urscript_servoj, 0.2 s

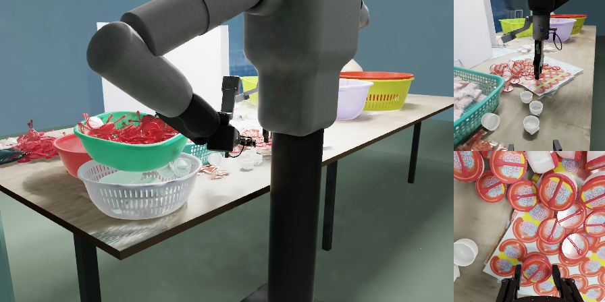R joints 76 75 -109 -111 126 47 -45, 296 -320 56, 0 -1 -100, 13 -99 1, 43. L joints -11 67 90 -123 -19 -15 17, 174 8 114, 43 -83 -34, -89 -46 0, 57. Camera -521 867 384, 63 -73 -26, -76 -65 0
servoj([1.3287, 1.3153, -1.9106, -1.9375, 2.1911, 0.8125, -0.7783]) # right
rq_move(101) # right
servoj([-0.1851, 1.1625, 1.5788, -2.1515, -0.3345, -0.2538, 0.2988]) # left
rq_move(50) # left

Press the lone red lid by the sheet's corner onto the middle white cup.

servoj([1.3638, 1.2975, -1.8979, -2.0503, 2.2605, 0.8229, -0.8815]) # right
rq_move(255) # right
rq_move(46) # left
